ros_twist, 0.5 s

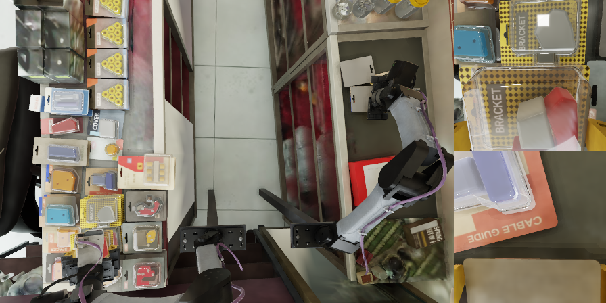R 455 -396 22, 14 -34 -93, -99 2 -16, 92. L 19 498 205, 30 30 -91, 1 -95 -31, 77. Camera 273 188 974, 1 -6 -100, -1 -100 6

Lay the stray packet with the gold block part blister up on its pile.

right_twist: {linear: {x: 0.000, y: -0.001, z: 0.000}, angular: {x: -0.01, y: 0.00, z: 0.00}}
right_gripper: {position: 0.093}
left_twist: {linear: {x: 0.000, y: 0.001, z: -0.001}, angular: {x: 0.00, y: 0.00, z: 0.00}}
left_gripper: {position: 0.053}
